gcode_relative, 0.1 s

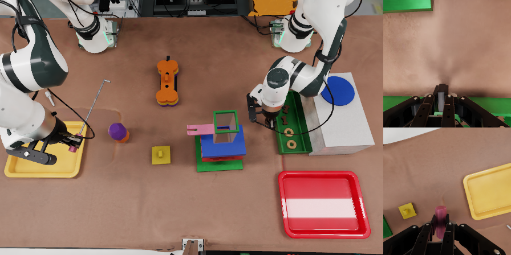R 656 -384 305, 0 0 -100, -24 -97 0, 22. L 460 348 34, 1 18 -98, -100 -4 -1, 15. Camera 874 25 1039, -35 -3 -93, -1 100 -2

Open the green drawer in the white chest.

T1 G91 G1 X0.0 Y0.0 Z0.0 A0.0 B0.0 C0.0 S0.4
T2 G91 G1 X0.0 Y0.0 Z0.0 A0.0 B0.0 C0.0 S0.0
